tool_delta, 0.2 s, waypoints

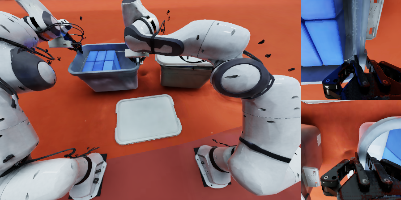R -86 434 577, -2 99 16, -100 -1 -10, 22. L -585 435 716, -3 94 33, -100 0 -9, 23. Camera 694, 2 86 50, 100 -2 0

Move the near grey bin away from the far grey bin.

R505503500500501500478 L499499504500499499477
